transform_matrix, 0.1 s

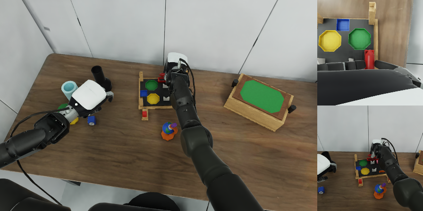R 630 35 56, -5 46 -89, 98 17 3, 16, tips -53 136 168, -51 168 164, -39 119 98, -57 126 97, -77 128 95. L 402 241 138, 18 -18 -97, 68 -68 25, 35, tips 57 126 171, 53 182 164, 41 124 102, 57 127 101, 77 129 98. Camera 37 -9 846, 48 6 -88, 13 -99 0
right matrix: -0.167 0.985 -0.049 0.630 0.871 0.171 0.461 0.035 0.463 0.034 -0.886 0.056; gripper: 0.016; thumb: -0.053 0.136 0.168; index: -0.051 0.168 0.164; middle: -0.039 0.119 0.098; ring: -0.057 0.126 0.097; little: -0.077 0.128 0.095
left matrix: 0.708 0.683 0.180 0.402 0.707 -0.685 -0.179 0.241 0.001 0.253 -0.967 0.138; gripper: 0.035; thumb: 0.057 0.126 0.171; index: 0.053 0.182 0.164; middle: 0.041 0.124 0.102; ring: 0.057 0.127 0.101; little: 0.077 0.129 0.098

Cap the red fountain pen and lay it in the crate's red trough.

right matrix: -0.162 0.986 -0.047 0.630 0.868 0.165 0.468 0.035 0.469 0.035 -0.883 0.054; gripper: 0.000; thumb: -0.053 0.135 0.168
left matrix: 0.708 0.683 0.180 0.402 0.707 -0.685 -0.178 0.241 0.002 0.253 -0.967 0.138; gripper: 0.044
